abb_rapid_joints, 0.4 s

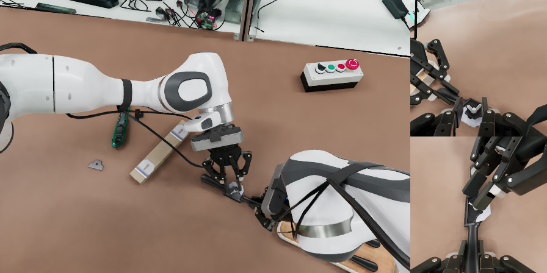R joints 64 27 -13 -130 120 161 -135, 363 -96 16, 16 55 -82, 96 -28 0, 19. L joints -7 79 -58 -69 10 106 129, 390 -29 43, -71 -36 -61, -24 93 -28, 30. Camera 158 5 771, 45 8 -89, 17 -98 0
T_ROB_R: MoveAbsJ [63.6,26.7,-13.1,-129.8,119.6,161.1,-135.4], vmax, fine, tool0;
T_ROB_R: g_MoveTo 19.1;
T_ROB_L: MoveAbsJ [-6.7,78.9,-57.6,-68.6,10.3,106.0,128.9], vmax, fine, tool0;
T_ROB_L: g_MoveTo 29.5;

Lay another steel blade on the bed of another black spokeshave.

T_ROB_R: MoveAbsJ [60.3,22.3,-11.8,-132.2,106.0,158.7,-122.6], vmax, fine, tool0;
T_ROB_R: g_MoveTo 0.1;
T_ROB_L: MoveAbsJ [-5.9,75.7,-59.3,-61.9,8.9,96.5,128.0], vmax, fine, tool0;
T_ROB_L: g_MoveTo 30.0;
